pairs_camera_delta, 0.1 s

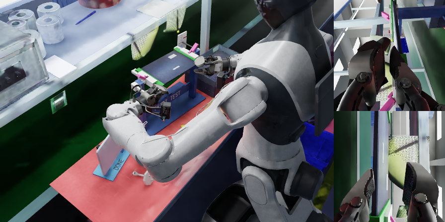R 128 -195 1383, -100 9 -3, -5 -75 -66, 34. L -13 -86 1276, 69 -48 55, -6 72 70, 0. Camera 1140, 0 -72 -69

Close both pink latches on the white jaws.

R: position x=+3 y=-8 z=-4 rotation rx=-0.4 ry=-1.1 rz=-2.5 grip=-1 | L: position x=-15 y=+0 z=-4 rotation rx=-0.2 ry=-0.9 rz=+0.0
